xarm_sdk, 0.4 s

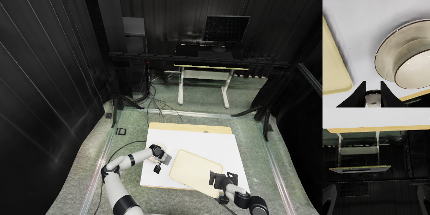R 278 -254 395, 77 4 -63, -1 100 4, 89. L 454 48 131, 32 -3 -95, 41 91 11, 16. Camera -54 36 1250, 67 5 -74, 7 -100 1
right.set_servo_cartesian([278.0, -253.8, 394.8, 176.5, 50.5, 178.1])
right.set_gripper_position(842)
left.set_servo_cartesian([454.4, 48.1, 130.9, 173.3, 17.5, 153.7])
left.set_gripper_position(148)

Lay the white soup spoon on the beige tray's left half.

left.set_servo_cartesian([439.7, -4.0, 114.7, 175.3, 20.3, 161.2])
left.set_gripper_position(0)
